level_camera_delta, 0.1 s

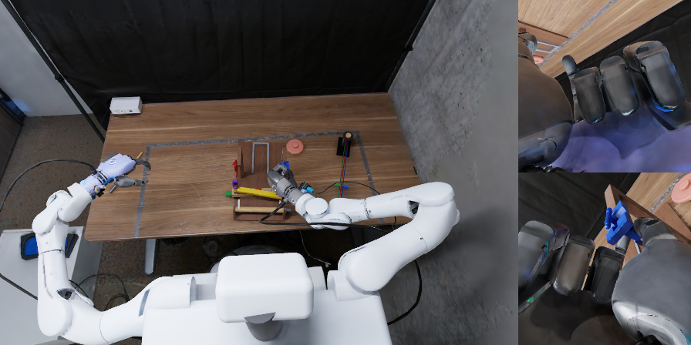R 103 1091 624, 28 20 94, 96 3 -29, 9, tips -55 -157 232, -54 -172 233, -27 -148 136, -6 -149 133, 15 -156 127. L -407 1031 559, 36 91 20, 10 -25 96, 34, tips -55 151 229, -54 193 229, -23 156 128, -5 159 123, 14 165 116. Camera 1304, 0 87 48, 100 0 0

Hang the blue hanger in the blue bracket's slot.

R501502500498500498491t500501500i500500500m500500500 L500500500500500500502t500500500i500500500r500500500
